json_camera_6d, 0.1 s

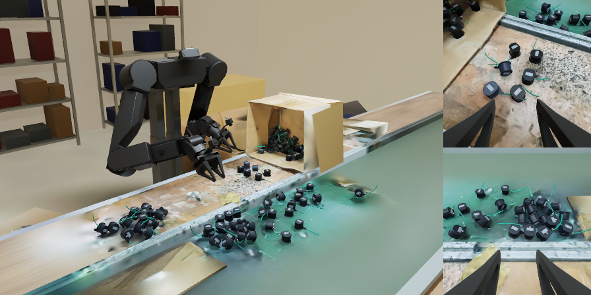R -13 107 1377, 56 72 -41, -74 22 -63, 42. L 47 5 1713, 73 68 -6, -38 33 -87, 48. Camera 700, 0 -94 -34
{"right": {"position": [-0.013, 0.107, 1.377], "rotation": [0.359, -0.660, -0.660, -0.744, 0.225, -0.629], "gripper": 0.042}, "left": {"position": [0.047, 0.005, 1.713], "rotation": [0.568, -0.656, -0.498, -0.379, 0.328, -0.865], "gripper": 0.048}}

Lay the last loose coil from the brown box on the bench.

{"done": true}
